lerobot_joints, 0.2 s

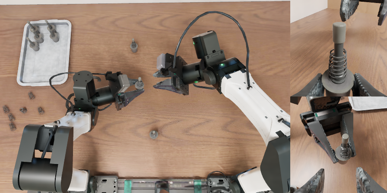R joints 22 97 71 -32 -53 -48, 313 16 195, 1 86 -52, 100 -4 -4, 36. L joints -4 93 29 40 64 20, 316 79 138, 34 -92 -19, -94 -35 4, 26. Camera 28 39 888, 32 2 -95, 0 -100 -2
{"right_j1.pos": 21.9, "right_j2.pos": 96.6, "right_j3.pos": 70.6, "right_j4.pos": -31.8, "right_j5.pos": -52.8, "right_j6.pos": -48.4, "right_grip.pos": 38, "left_j1.pos": -4.1, "left_j2.pos": 93.4, "left_j3.pos": 28.6, "left_j4.pos": 40.5, "left_j5.pos": 64.1, "left_j6.pos": 19.6, "left_grip.pos": 27}

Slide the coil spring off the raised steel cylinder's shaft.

{"right_j1.pos": 23.8, "right_j2.pos": 98.5, "right_j3.pos": 71.1, "right_j4.pos": -28.8, "right_j5.pos": -49.9, "right_j6.pos": -44.9, "right_grip.pos": 38, "left_j1.pos": -4.1, "left_j2.pos": 93.3, "left_j3.pos": 28.7, "left_j4.pos": 41.7, "left_j5.pos": 64.8, "left_j6.pos": 19.3, "left_grip.pos": 0}
